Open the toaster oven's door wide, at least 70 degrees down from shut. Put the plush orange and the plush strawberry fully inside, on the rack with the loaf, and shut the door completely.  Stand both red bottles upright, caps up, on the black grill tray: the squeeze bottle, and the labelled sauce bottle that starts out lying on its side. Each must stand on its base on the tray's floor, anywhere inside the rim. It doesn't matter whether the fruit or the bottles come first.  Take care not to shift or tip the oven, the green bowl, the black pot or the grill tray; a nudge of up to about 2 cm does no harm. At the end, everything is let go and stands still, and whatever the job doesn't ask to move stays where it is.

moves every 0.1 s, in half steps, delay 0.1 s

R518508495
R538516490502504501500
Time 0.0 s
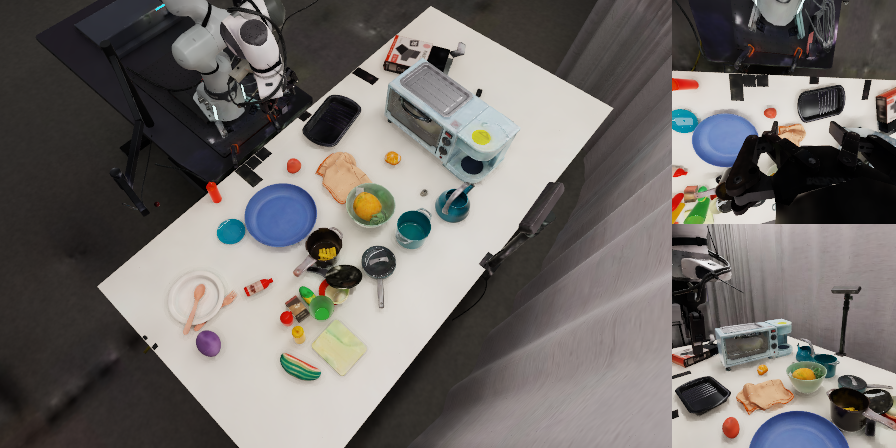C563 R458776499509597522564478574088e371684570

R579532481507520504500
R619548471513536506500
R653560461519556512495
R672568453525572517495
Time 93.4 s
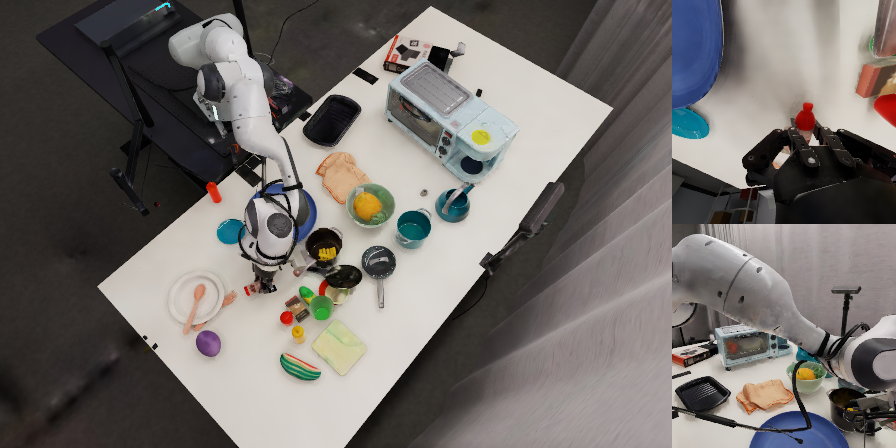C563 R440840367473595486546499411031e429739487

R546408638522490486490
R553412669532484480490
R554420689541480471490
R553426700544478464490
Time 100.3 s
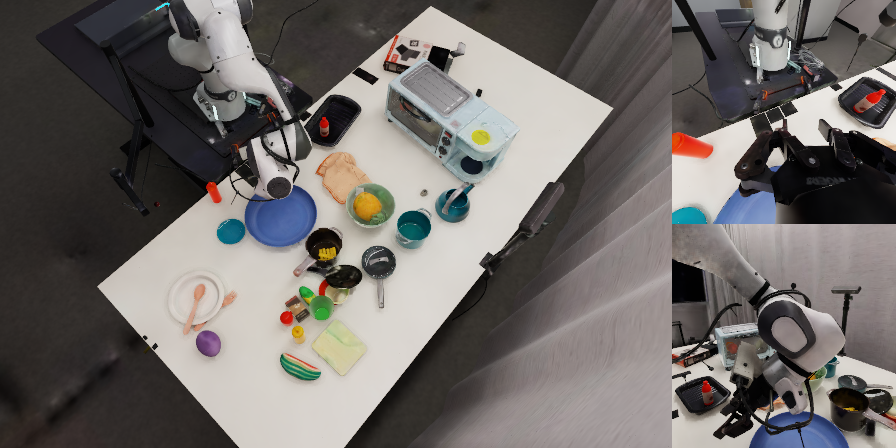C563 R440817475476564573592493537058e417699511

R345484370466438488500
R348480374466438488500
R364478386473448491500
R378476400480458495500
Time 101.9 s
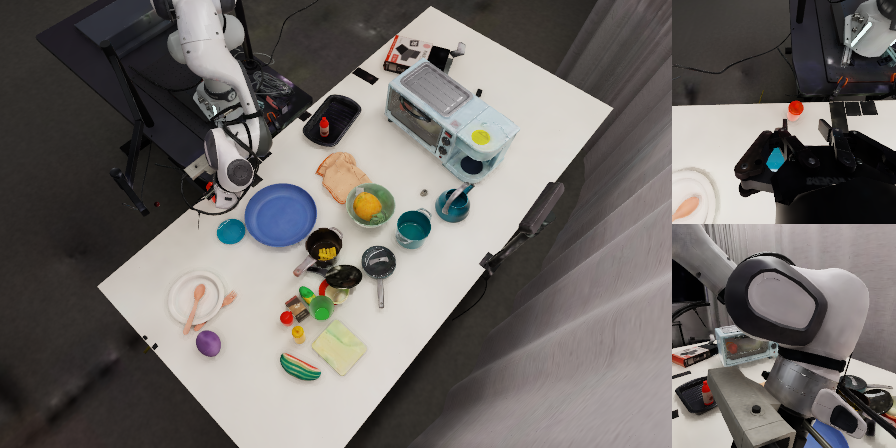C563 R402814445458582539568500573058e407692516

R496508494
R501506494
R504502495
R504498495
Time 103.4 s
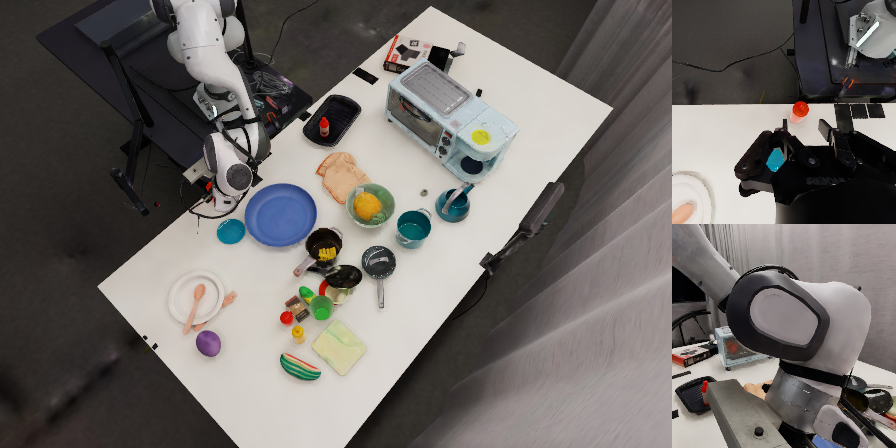C563 R400817445457581539567500574058e407693514

R462568541
R471552532
R476538526
R485522517
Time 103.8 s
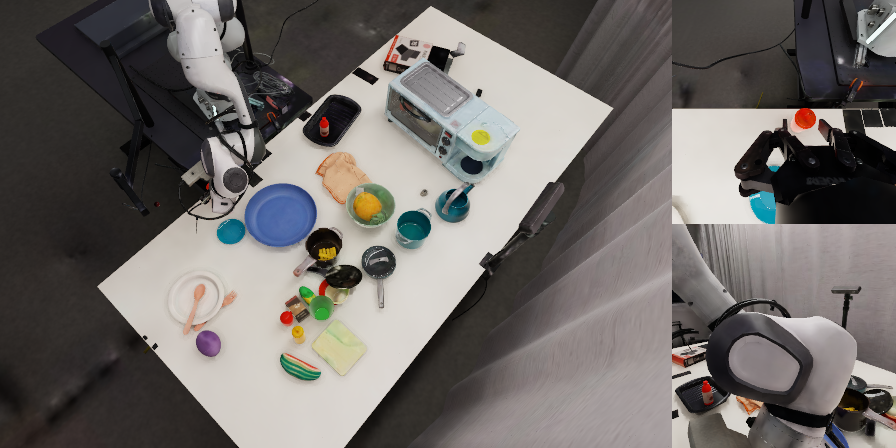C563 R395827450457581540567499574058e406695512

R491512513
R494506508
R494504508
R494504508
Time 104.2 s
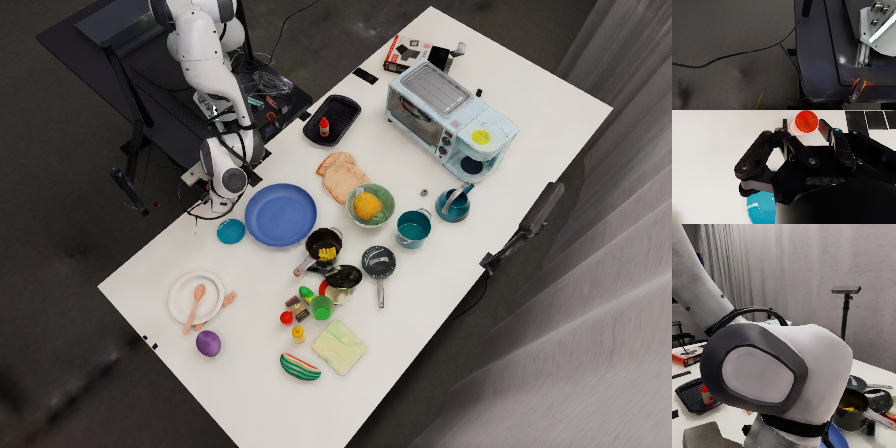C563 R393830451457581540567499575058e406695512

R494504508
R496502509
R498498508
R502494505
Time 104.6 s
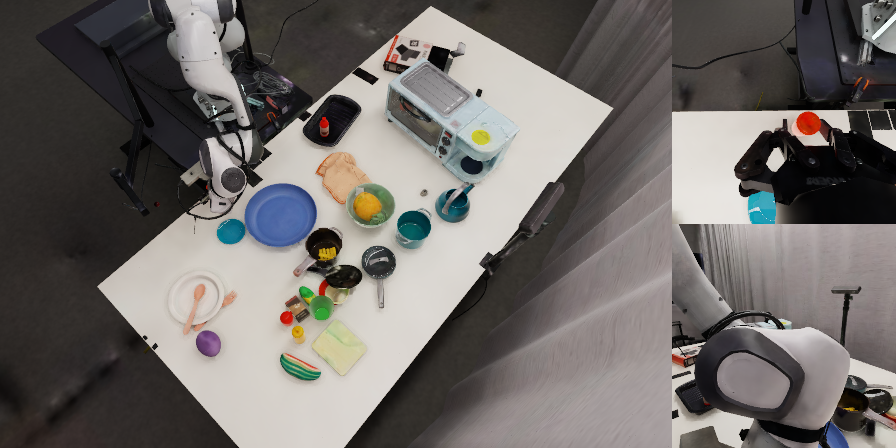C563 R392831451457581539567500574058e406695512

R505492504
R504492502
R502494501
hold
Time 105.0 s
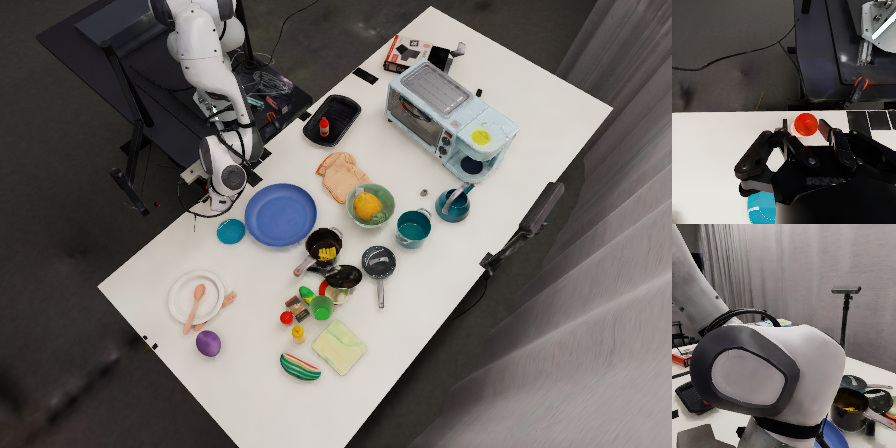C563 R393830452457582538567500574058e406694513

hold
hold
hold
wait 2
R501502498500500500460
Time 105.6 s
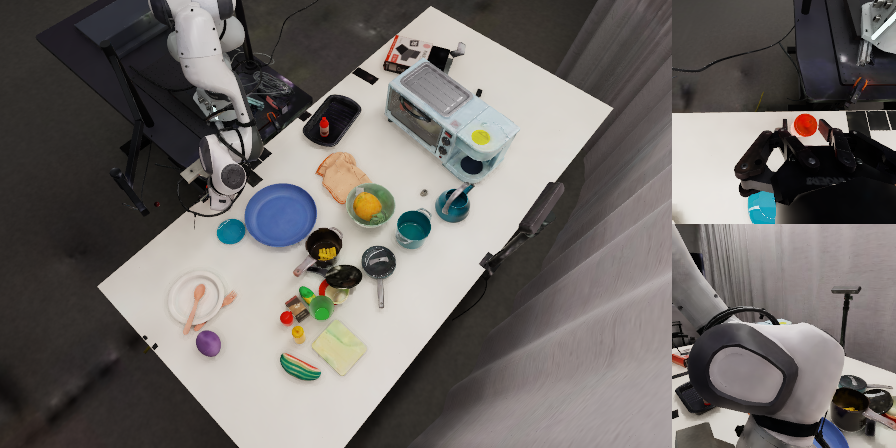C563 R393830452457582538567501574058e406694514

R501502498500500500460
R501502498500500500460
R501502498500500500460
R501502498500500500464
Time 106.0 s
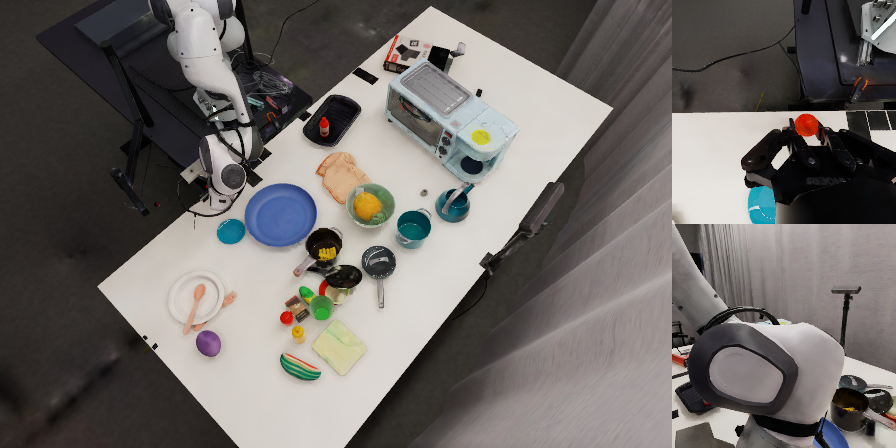C563 R393830452457582538567501574036e406694514

R501502498500500500466
R501488498500500500466
R501472498500500500466
R505444503
R511416505
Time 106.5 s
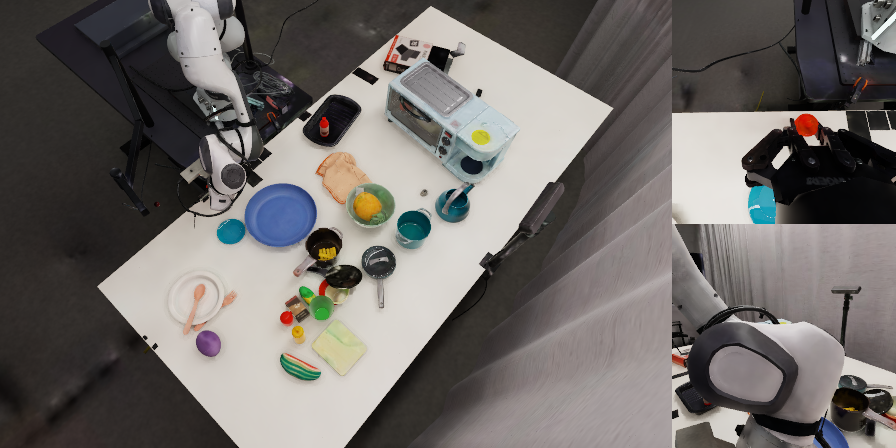C563 R393829452457582538567501574034e406693515

R538396527
R564388547
R597402579
R621420608
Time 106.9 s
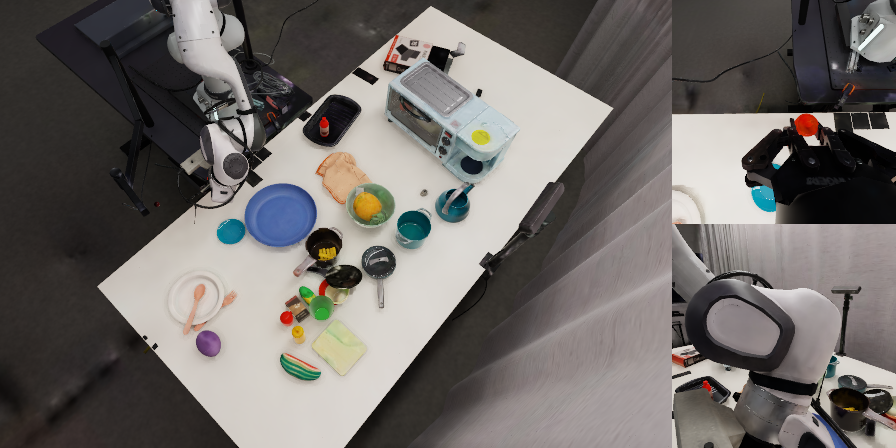C563 R397817454456582537567502574034e404689521

R633442632
R632456643
R628466648504504497490
R623472649504504497490
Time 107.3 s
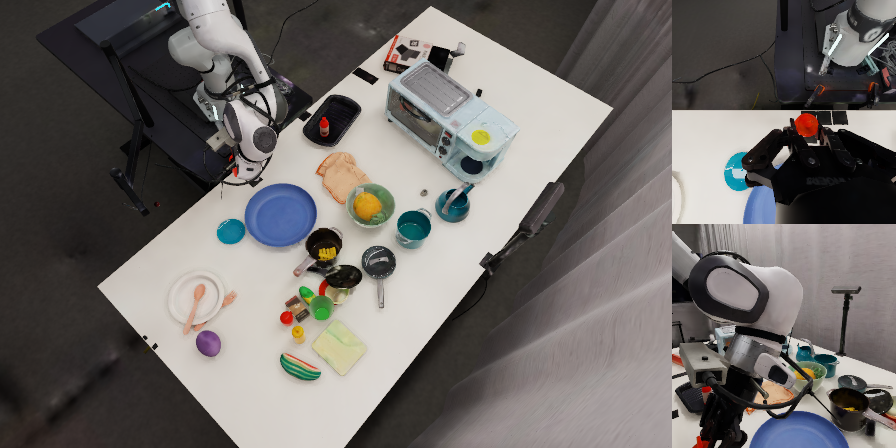C563 R417810469455582536566502575034e404685533

R621476649504504497490
R621478649504504497490
R621480649504504497490
R620480646504504497490
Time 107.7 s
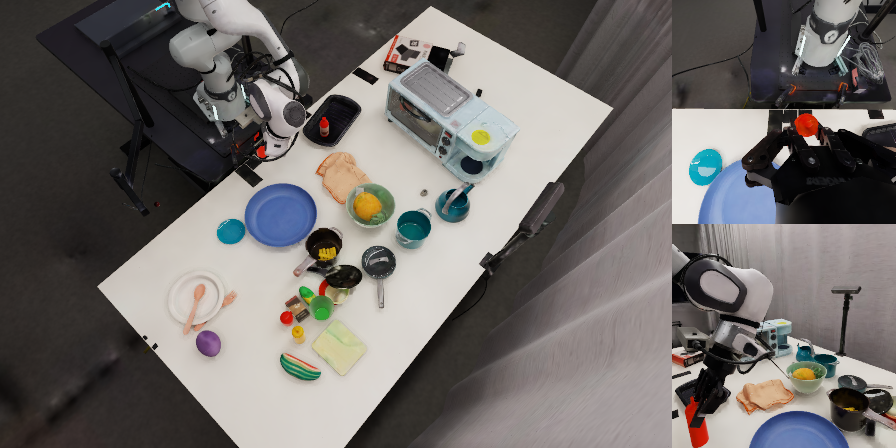C563 R436808489456582536566502575034e404683541

R618482645503504499490
R619484643504506500490
R620486641504506500490
R623488639504504500490
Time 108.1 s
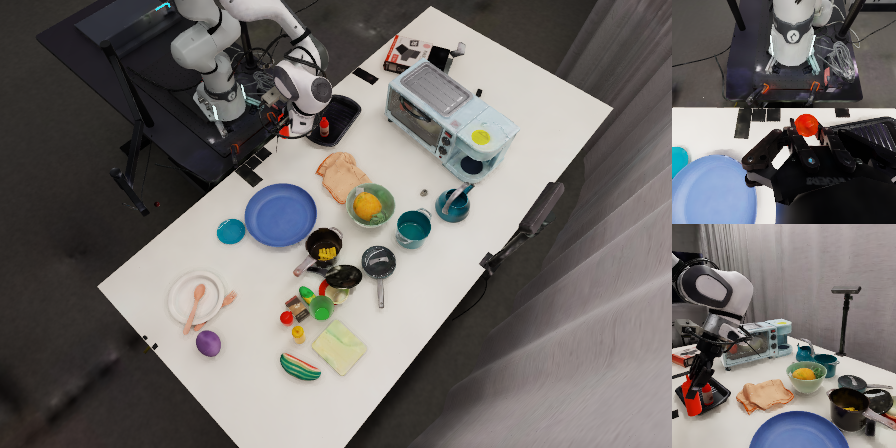C563 R455807509456583536566502575034e406682545

R631490633504504500490
R640496627504504500490
R647506622506504501490
R652514617508504502490
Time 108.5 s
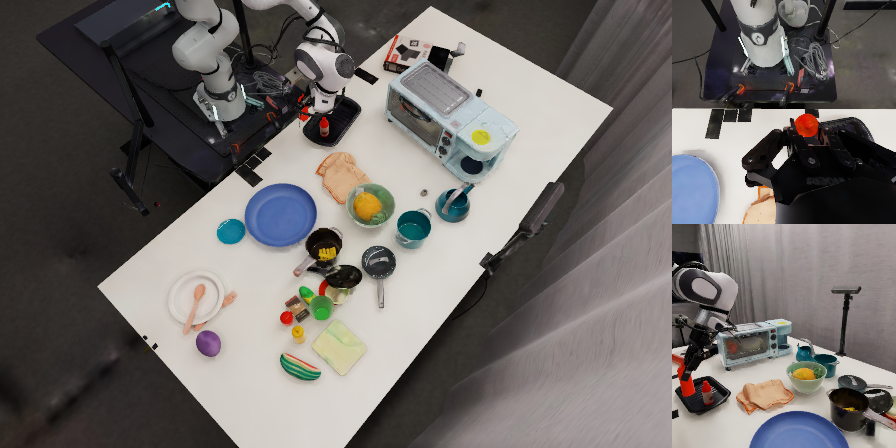C563 R472806529457583535566503575034e410683548

R651528605508506502490
R647538595508506502490
R627556572508506502490
R610570557511506501490
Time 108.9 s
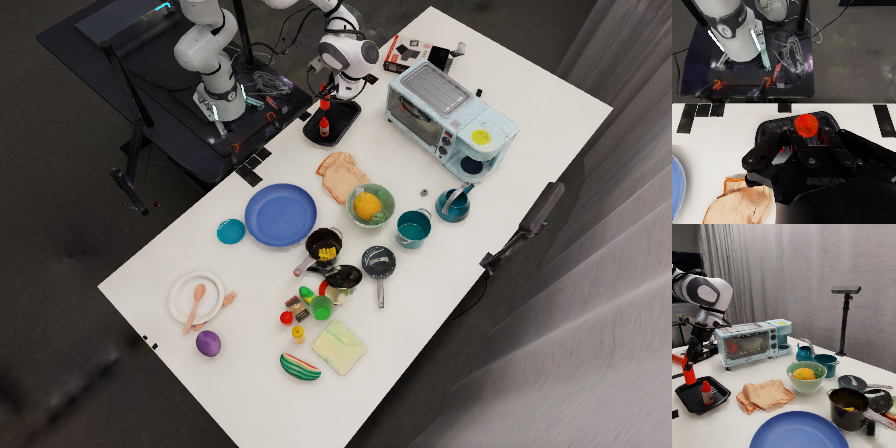C563 R488809542457584534566503575034e420686545

R580578537511504501490
R557578524510504503490
R538570514508504502490
R528562511506504501490
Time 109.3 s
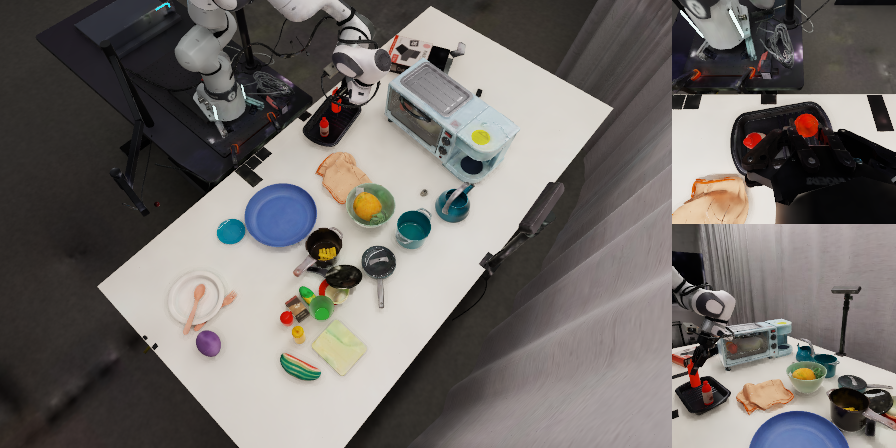C563 R500821548457583536566502575034e433693540

R522548509
R519534507
R518518504
R518506504
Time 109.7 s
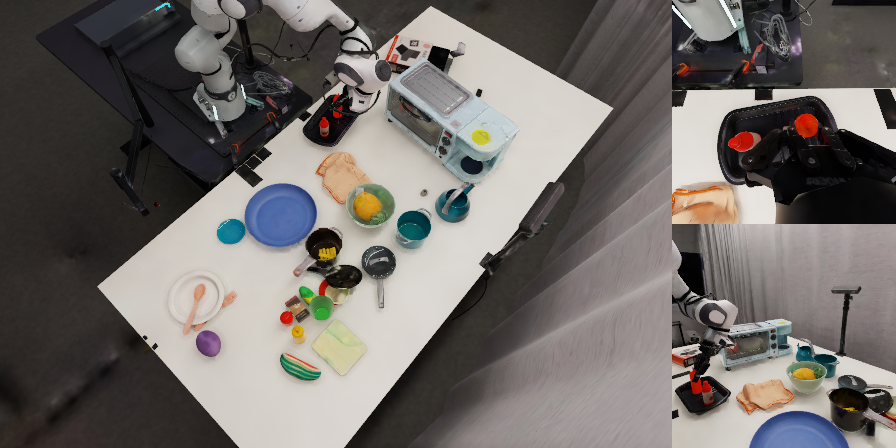C563 R501829549457582538567501574034e437696538

R516500503
R516500503
R513502504
R509502504
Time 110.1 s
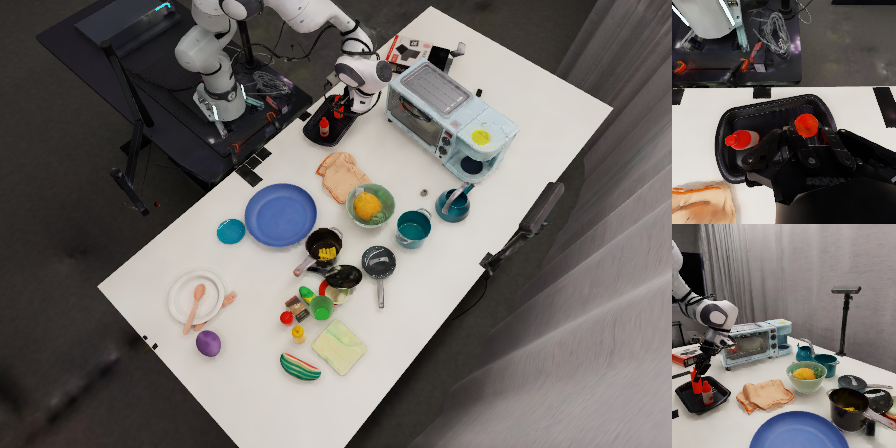C563 R502829549458582538567500574034e438697537

R504500502
hold
hold
hold
